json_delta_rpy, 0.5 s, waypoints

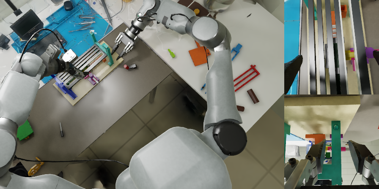R 568 -113 58, -18 85 -49, -98 -20 0, 38. L 587 49 104, 10 -48 -87, -98 -20 0, 99. Camera 98 34 1074, 22 -14 -96, -55 -84 0

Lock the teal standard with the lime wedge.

{"right": {"position": {"x": 4.8, "y": -13.8, "z": 9.3}, "rotation": {"roll": 0.1, "pitch": -0.1, "yaw": -0.2}, "grip": 0.39}, "left": {"position": {"x": -0.1, "y": -0.2, "z": 0.0}, "rotation": {"roll": -0.1, "pitch": 0.0, "yaw": 0.0}, "grip": 1.00}}
